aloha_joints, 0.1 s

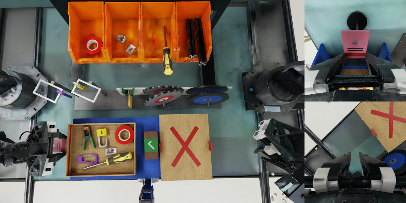R joints 49 -25 28 -1 72 0, -209 -285 241, -20 17 -96, 66 76 0, 20. L joints -57 -12 52 24 41 106, -193 276 77, -2 -32 -95, 100 -1 -2, 43. Camera -147 -6 682, 16 -2 -99, -2 -100 2
[-0.986, -0.217, 0.903, 0.423, 0.723, 1.850, 0.70, 0.861, -0.443, 0.483, -0.010, 1.260, 0.004, 0.32]

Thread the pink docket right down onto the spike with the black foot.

[-0.978, -0.193, 0.905, 0.424, 0.722, 1.835, 0.00, 0.861, -0.443, 0.483, -0.010, 1.260, 0.004, 0.32]
